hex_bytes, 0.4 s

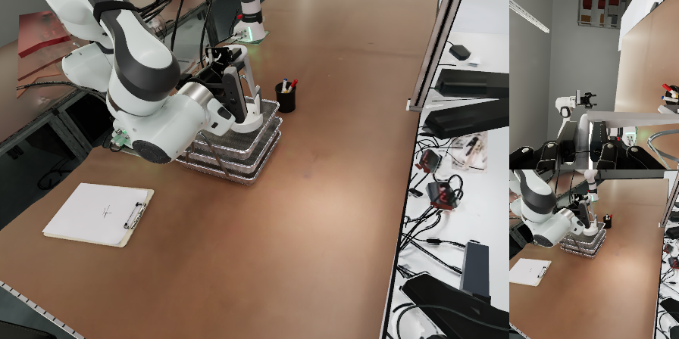R -85 334 693, 45 2 89, 8 100 -6, 13. Camera 739, -9 74 67, 99 12 0

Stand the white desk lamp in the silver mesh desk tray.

7C99088087FC8017FEFFD
